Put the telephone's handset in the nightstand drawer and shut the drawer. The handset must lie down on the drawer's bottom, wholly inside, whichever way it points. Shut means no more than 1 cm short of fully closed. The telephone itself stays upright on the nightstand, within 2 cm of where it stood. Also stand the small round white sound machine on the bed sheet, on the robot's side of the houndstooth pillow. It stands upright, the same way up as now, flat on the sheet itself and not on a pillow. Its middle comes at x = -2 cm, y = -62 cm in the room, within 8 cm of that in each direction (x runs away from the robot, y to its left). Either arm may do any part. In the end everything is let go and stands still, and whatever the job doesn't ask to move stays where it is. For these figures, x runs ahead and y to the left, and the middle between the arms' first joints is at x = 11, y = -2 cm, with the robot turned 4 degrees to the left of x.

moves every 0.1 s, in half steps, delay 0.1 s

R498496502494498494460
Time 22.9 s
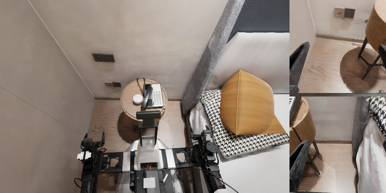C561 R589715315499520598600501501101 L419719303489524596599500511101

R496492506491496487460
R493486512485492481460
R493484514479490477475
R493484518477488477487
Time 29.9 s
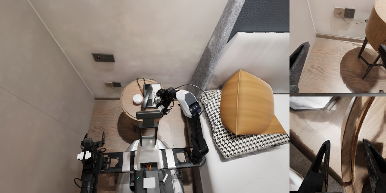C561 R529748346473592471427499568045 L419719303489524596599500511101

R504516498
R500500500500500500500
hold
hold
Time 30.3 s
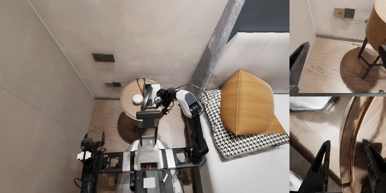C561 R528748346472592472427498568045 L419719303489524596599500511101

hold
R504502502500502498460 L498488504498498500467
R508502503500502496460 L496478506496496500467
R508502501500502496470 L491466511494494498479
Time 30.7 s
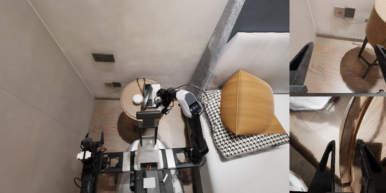C561 R528748346472592472427498568025 L419719304489525596599500512080

R504502500500502498483 L489458515492492497500
R504502500500500498483 L489456521490494497500
R504502500500500498483 L486456525490492497500
L490460527490496497500
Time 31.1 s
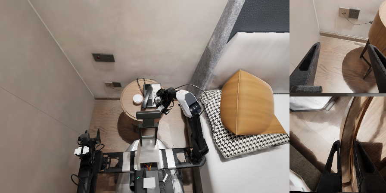C561 R528748346472592472427499568018 L417711307484530594599500517068

L490462529490496497500
R502502496 L496462534490498497500
R503502492 L498464538490498497500
R505502484 L495466540490498497500
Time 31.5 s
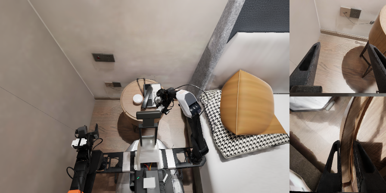C561 R528748346472592472427498569018 L415703313483535592598499519068

R505502478 L497470542490500497500
R508502468 L505472546492504495500
R511502459 L507474551492504495500
R511502453494498496490 L515476553490508497500
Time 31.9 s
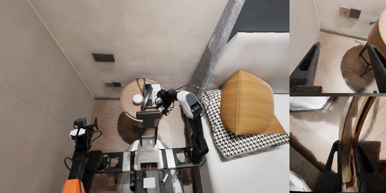C561 R528748344471592475428496570018 L415697321483541590598498519068

R511502453494498496490 L522478556490512495500
R509502450494498498490 L526482558490512495500
R509502448494498498490 L524486558490510497500
R509502448494498498490 L532490558490512497500
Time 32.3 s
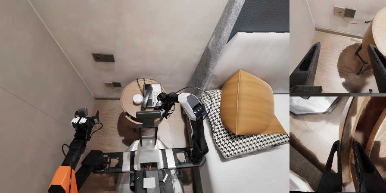C561 R529748338471592475428497570018 L418693331489546588599497513068

R509502448494498498490 L534492558490510497500
R509502446494498498490 L540494561490512497500
R509502446494496498490 L544496561490512497500
R510502444494496498490 L546500559490512499500
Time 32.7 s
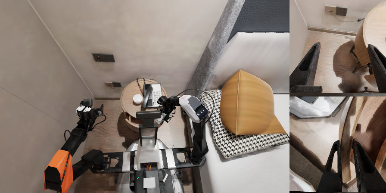C561 R530748331471592475428497570018 L425691342496551586600496507068

R510502443494498498490 L550504557492512499500
R510502441494498498490 L554506558492512499500
R510502441496496498490 L559508556492512499500
R509502458496496498490 L540506535494508500500
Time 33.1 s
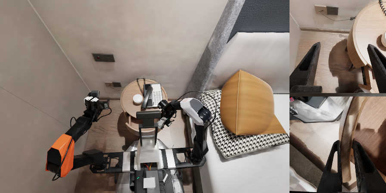C561 R530748323471592475429497570018 L434691353503556583600496500068

R509502458494496498490 L540510531494508500500
R507502454496496498490 L550510537494508500500
R507502456496496498490 L542508533496506500500
R507502454494496498490 L548514531494508502500
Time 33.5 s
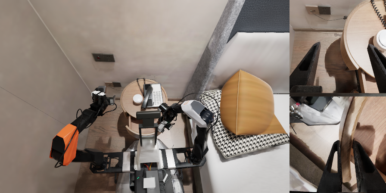C561 R531748318471592475429497570018 L442693360507559581600496495068

R507502450496496500490 L554512532494508502500
R507502454496496500490 L548512529496508500500
R507502452494496498490 L552520525494508500500
R507502450494496498490 L560518528496510500500
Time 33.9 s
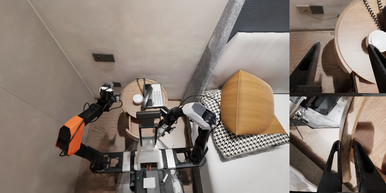C561 R531748312471592475429497570018 L451695365510562578599496490068

R507502454496496500490 L555516524496508502500
R507502456496496500490 L555520522494508502500
R507502458496496500490 L563520522496508502500
R506502464496496500490 L557518520496508502500
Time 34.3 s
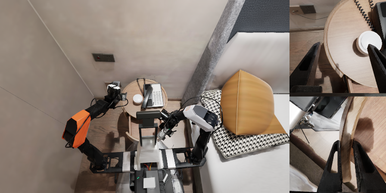C561 R532748306472592475429497570018 L461698370514564576599496485068

R506502470496496500490 L561526514494510502500
R506502472496496500490 L565524514496508502500
R506502474496496500490 L561522512498508502500
R505502480496496498490 L564528508496510502500
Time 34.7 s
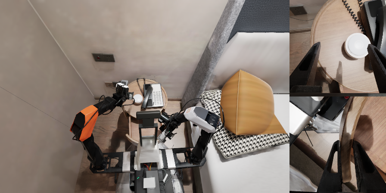C561 R532748302471592475429497570018 L473702373517566574598497480068

R503502486496496498490 L568528506496508502500
R503502488496496500490 L564526506496508502500
R503502488496496500490 L566532502496510504500
R503502488496496500490 L566530500496508504500
